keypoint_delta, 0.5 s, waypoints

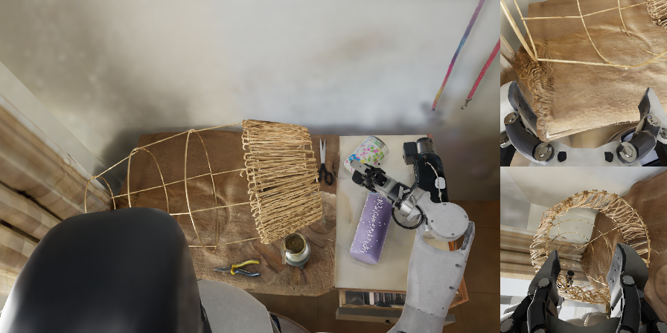R 158 830 462, -70 8 71, 27 95 17, 59. L -519 946 288, 33 28 90, 94 -4 -33, 126. Camera 1086, -12 86 50, 99 14 0

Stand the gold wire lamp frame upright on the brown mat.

R452501545536435500449428470
